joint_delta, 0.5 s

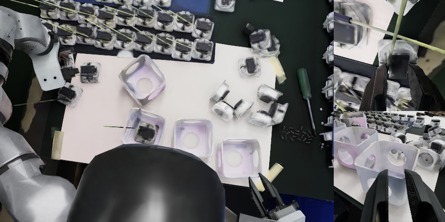R joints 34 -68 52 10 13 -81 -25, 83 -185 81, 85 49 -18, 50 -86 0, 17. L joints -77 63 -80 49 45 -65 -32, 296 276 32, 8 2 -100, -37 93 -1, 21. Camera 86 -4 703, 18 2 -98, 13 -99 0

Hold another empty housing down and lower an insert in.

R502496499493506513498499 L469538510445397487374479
